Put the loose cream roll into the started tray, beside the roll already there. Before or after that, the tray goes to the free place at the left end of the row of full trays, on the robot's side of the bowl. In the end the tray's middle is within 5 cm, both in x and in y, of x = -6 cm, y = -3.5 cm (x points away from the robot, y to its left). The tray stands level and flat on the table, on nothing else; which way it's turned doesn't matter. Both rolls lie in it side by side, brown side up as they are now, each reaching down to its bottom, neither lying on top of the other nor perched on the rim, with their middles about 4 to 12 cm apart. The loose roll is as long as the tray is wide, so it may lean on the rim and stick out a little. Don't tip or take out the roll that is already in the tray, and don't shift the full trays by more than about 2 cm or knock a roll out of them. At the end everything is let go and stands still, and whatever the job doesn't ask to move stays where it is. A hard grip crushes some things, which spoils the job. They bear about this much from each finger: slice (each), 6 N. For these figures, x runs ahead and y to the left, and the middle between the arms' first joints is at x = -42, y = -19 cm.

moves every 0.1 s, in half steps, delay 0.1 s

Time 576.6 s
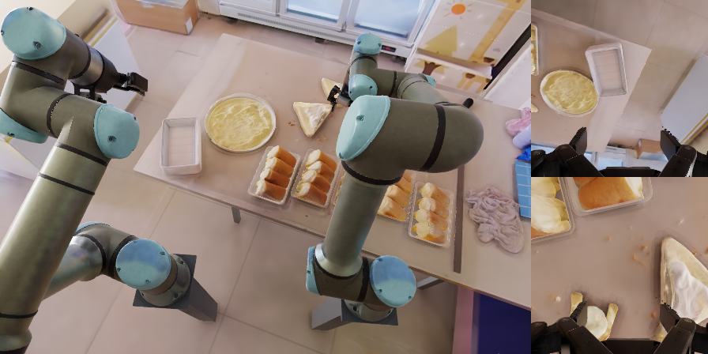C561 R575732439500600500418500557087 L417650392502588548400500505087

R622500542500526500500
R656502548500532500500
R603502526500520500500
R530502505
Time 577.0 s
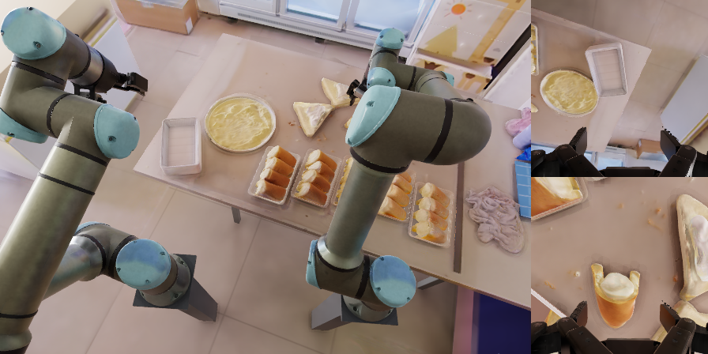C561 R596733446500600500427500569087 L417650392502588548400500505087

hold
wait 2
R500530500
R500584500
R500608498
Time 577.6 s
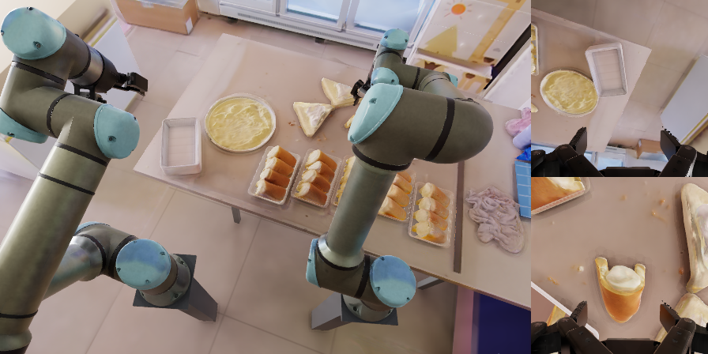C561 R596738446500600500427500569087 L417650392502588548400500505087

R500572498
R500522498
hold
hold
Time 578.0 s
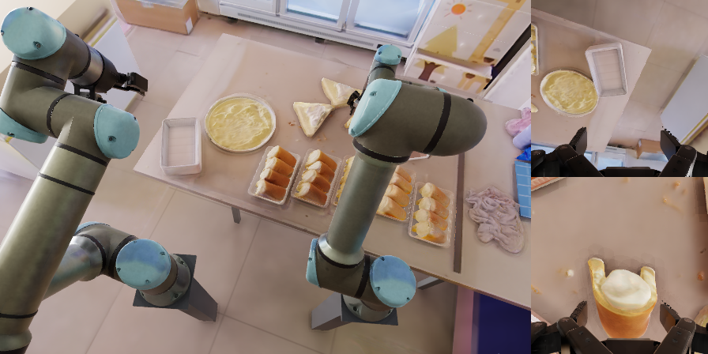C561 R595747446500600500427500569087 L417650392502588548400500505087

hold
R502500500500500500484
R502500500500500500484
R500500500500500500485
hold
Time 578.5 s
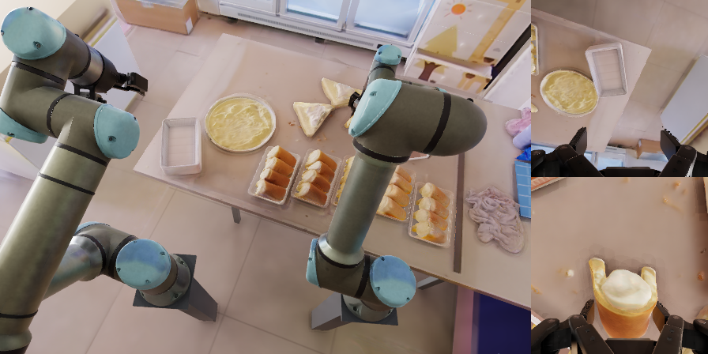C561 R595747446500600500427500569072 L417650392502588548400500505087

R500492500
R500484500
R500450500
R501422504
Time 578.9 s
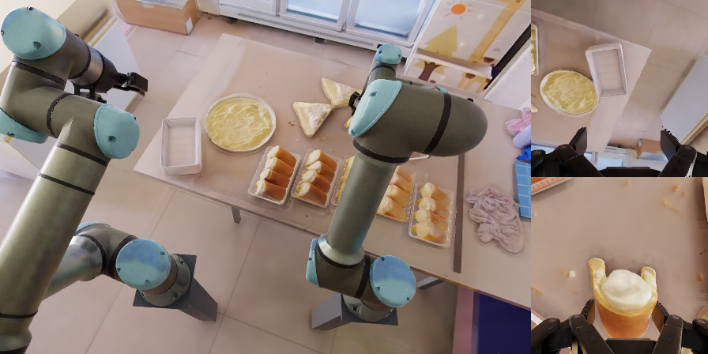C561 R595745445500600499427500569072 L417650392502588548400500505087

R501404504
R501406504
R500438502
R500472502
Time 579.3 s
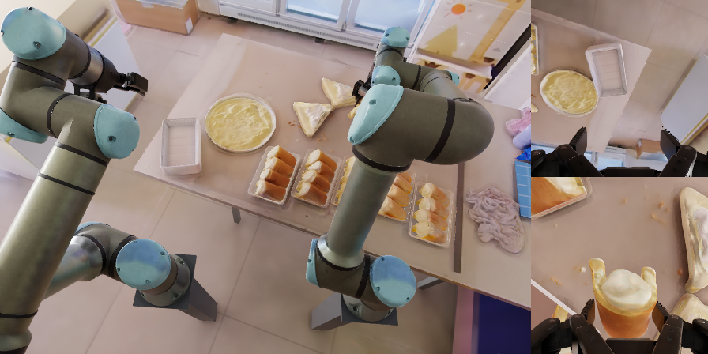C561 R595729446500600499427500569072 L417650392502588548400500505087

hold
hold
R526498489499508502500
R588496458495528512500
R658492414489554521500
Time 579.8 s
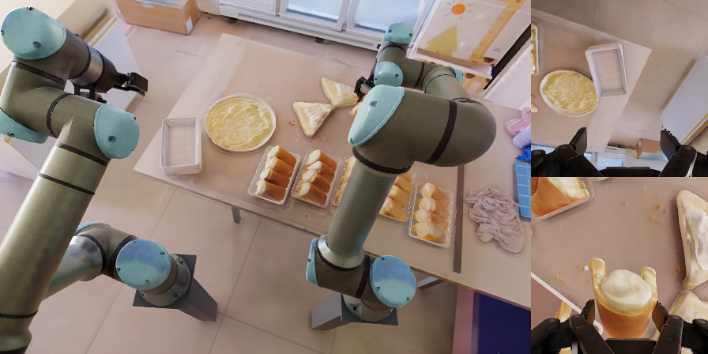C561 R601728443497600498431500573072 L417650392502588548400500505087

R689486381487570530500
R670484378489570530500
R614486410493550522500
R551494457496524509500
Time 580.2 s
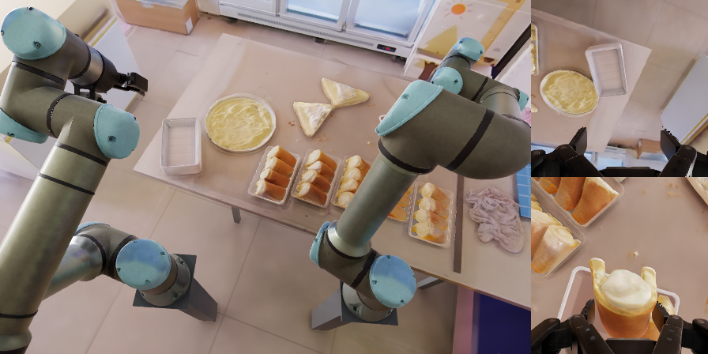C561 R632726423478598496467497594072 L417650392502588548400500505087

R512498491
hold
hold
hold
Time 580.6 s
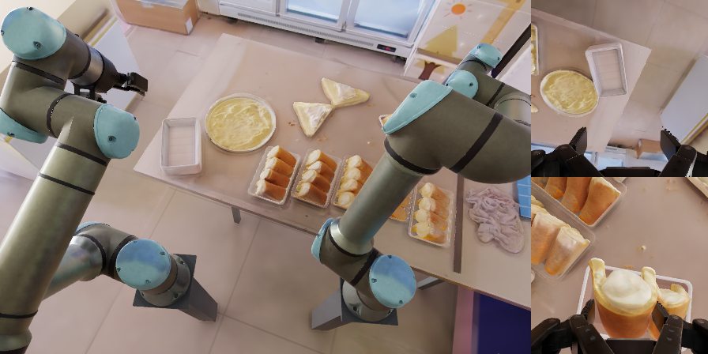C561 R633726421478597496469497595072 L417650392502588548400500505087

R502510501
R504522501
R504526501
R502528500
R502530500
R500536500
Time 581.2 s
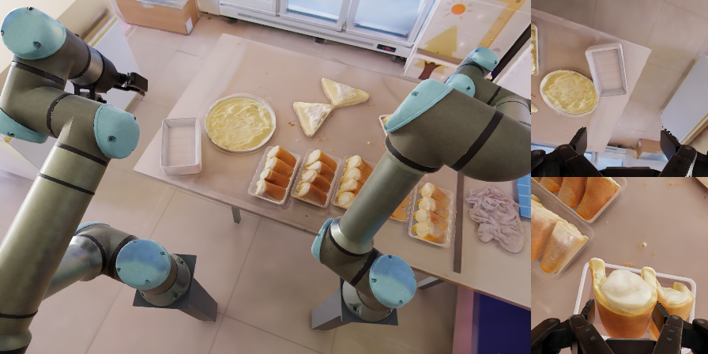C561 R634731422478597496469497595072 L417650392502588548400500505087

R500534500
R500534498
R500534498
R500536498
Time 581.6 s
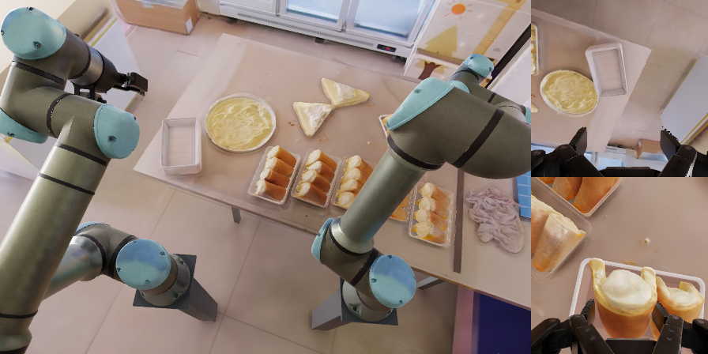C561 R634737422478597496469497595072 L417650392502588548400500505087

R500534500
R500528500
R500522498
R500516498
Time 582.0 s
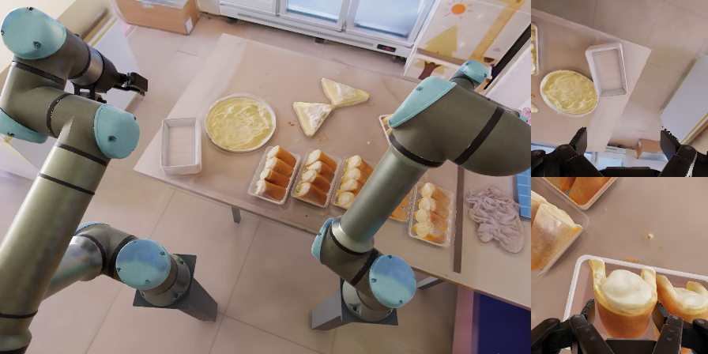C561 R634741422478597496469497595072 L417650392502588548400500505087

R500512498
R500508500500500500511
R500504498500500500511
R500504498500500500510
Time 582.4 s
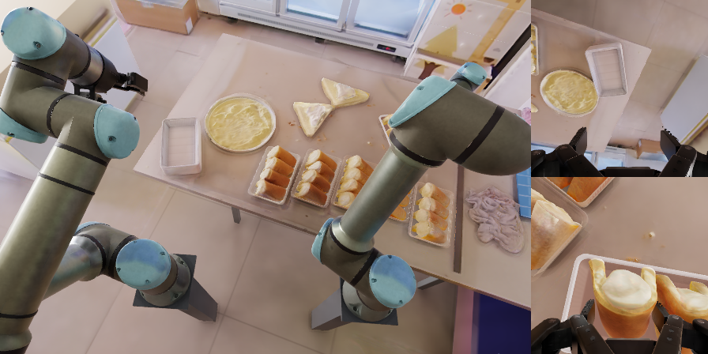C561 R634743422478597496469497595082 L417650392502588548400500505087

hold
R506478501
R513452501
R521416503
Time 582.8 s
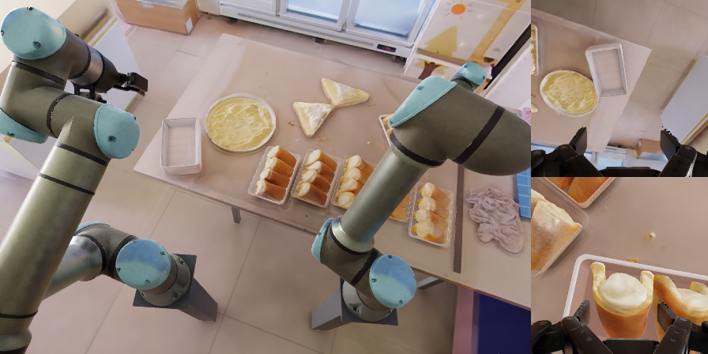C561 R634740422477597496470497595082 L417650392502588548400500505087

R524402504
R519416503502500500460
R515440502502500500460
R506472501511458501460
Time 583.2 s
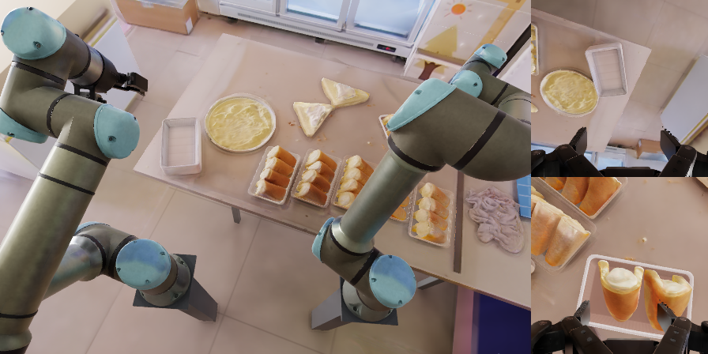C561 R638725422478597496470497595066 L417650392502588548400500505087

R504486501521414503460
R500498502528384504471
R500498502528384504479
R500498500526384504492
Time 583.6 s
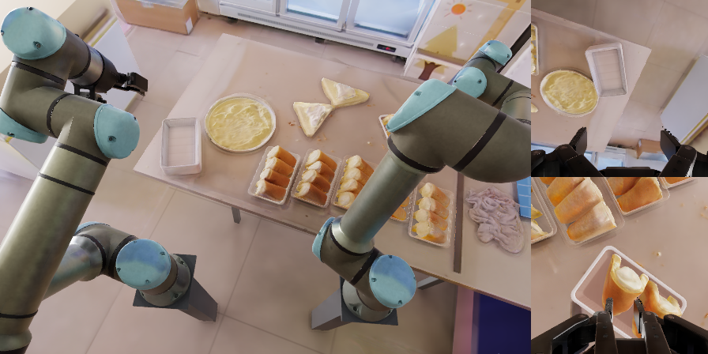C561 R638724422478597497421484559021 L417650392502588548400500505087

R500498500526384504500
R500500500517428502500
R500500500508470500500
hold
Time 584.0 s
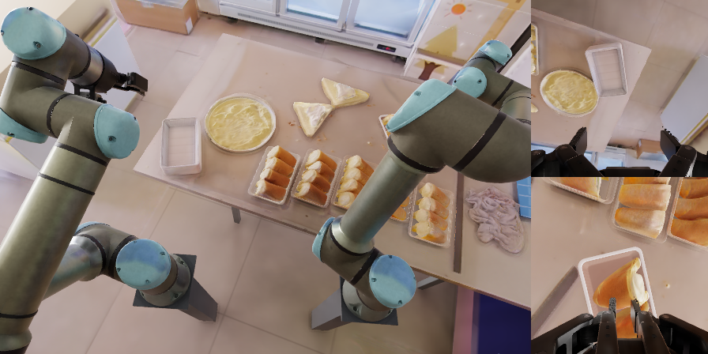C561 R638724422478597497403478511020 L417650392502588548400500505087

hold
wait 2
R508506508500496502500
R525526527502486508500
R547554548504474516500
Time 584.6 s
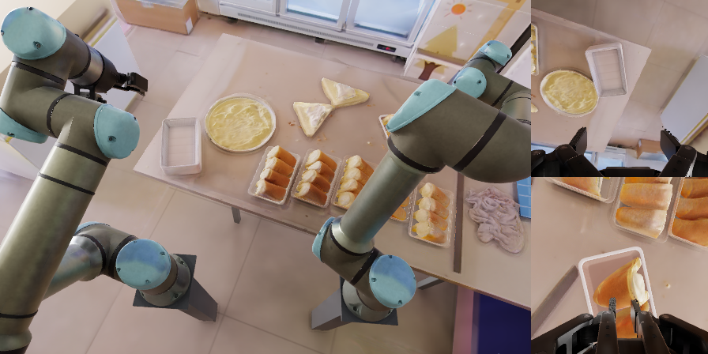C561 R641726425475597496403475505020 L417650392502588548400500505087

R557576558507466519500
R556578552507468519500
R540560536505478513500
R518530516504490507500
